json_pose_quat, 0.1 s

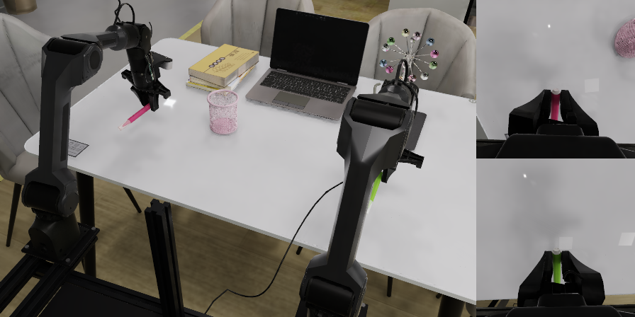R 386 -304 72, 8 -1 -100, -5 -100 0, 13. L 437 329 74, 14 2 -99, -24 -97 -5, 13. Camera -497 -337 789, 71 31 -63, 39 -92 0
{"right": {"position": [0.386, -0.304, 0.072], "rotation": [0.002, 0.999, -0.026, 0.038], "gripper": 0.013}, "left": {"position": [0.437, 0.329, 0.074], "rotation": [0.017, -0.990, 0.121, -0.068], "gripper": 0.013}}

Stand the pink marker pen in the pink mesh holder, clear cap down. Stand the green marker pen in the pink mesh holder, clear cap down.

{"right": {"position": [0.384, -0.275, 0.120], "rotation": [-0.009, 0.993, 0.001, 0.120], "gripper": 0.000}, "left": {"position": [0.438, 0.305, 0.129], "rotation": [0.024, -0.979, 0.127, -0.158], "gripper": 0.006}}
